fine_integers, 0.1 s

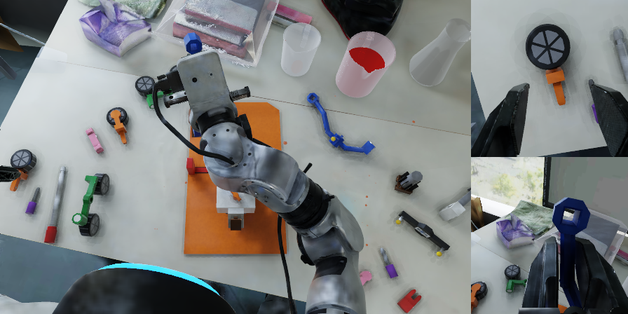R 392 61 268, 90 43 -10, 43 -90 9, 10. L 238 423 63, 29 -7 -95, -24 -97 0, 47. Camera 83 -44 682, 37 6 -93, 16 -99 0
39156,6084,26789,-20909,-5659,-19337,1039,23838,42300,6289,30474,-3629,4672,4741

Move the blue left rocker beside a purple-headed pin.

40814,4417,24978,-20382,-5715,-19967,0,23838,42300,6289,30474,-3629,4672,4800
